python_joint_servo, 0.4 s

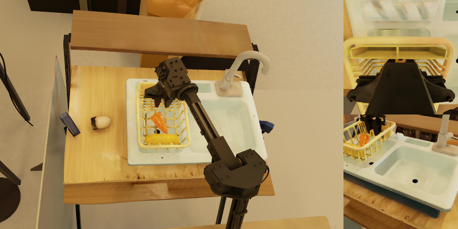R joints 20 24 -20 -1 85 18, 378 132 111, 1 -1 -100, 2 -100 1, 18. Camera -8 249 770, 46 -19 -87, -6 -98 18
arm.servo_j([0.343, 0.426, -0.346, -0.018, 1.478, 0.314])
arm.gripper.move(0.018)

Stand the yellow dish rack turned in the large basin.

arm.servo_j([0.267, 0.352, -0.226, -0.018, 1.436, 0.489])
arm.gripper.move(0.000)
